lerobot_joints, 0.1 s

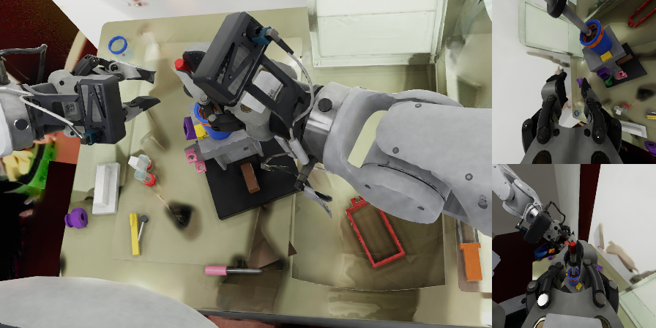R joints 15 -27 -32 -127 -15 -2 -22, 365 -3 382, 36 93 1, 93 -36 0, 11. L joints -35 -29 50 -129 56 3 -9, 393 89 287, 50 -67 -54, -74 0 -68, 24. Camera 105 -205 847, 31 25 -92, 11 -97 -23
{"right_j1.pos": 14.9, "right_j2.pos": -27.4, "right_j3.pos": -32.4, "right_j4.pos": -126.6, "right_j5.pos": -15.4, "right_j6.pos": -2.4, "right_j7.pos": -21.8, "right_grip.pos": 9, "left_j1.pos": -35.2, "left_j2.pos": -28.6, "left_j3.pos": 50.4, "left_j4.pos": -129.3, "left_j5.pos": 56.4, "left_j6.pos": 3.4, "left_j7.pos": -8.8, "left_grip.pos": 20}

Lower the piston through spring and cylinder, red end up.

{"right_j1.pos": 14.1, "right_j2.pos": -27.9, "right_j3.pos": -32.8, "right_j4.pos": -126.0, "right_j5.pos": -16.0, "right_j6.pos": -2.3, "right_j7.pos": -22.7, "right_grip.pos": 0, "left_j1.pos": -35.2, "left_j2.pos": -28.6, "left_j3.pos": 50.4, "left_j4.pos": -129.3, "left_j5.pos": 56.4, "left_j6.pos": 3.4, "left_j7.pos": -8.8, "left_grip.pos": 20}
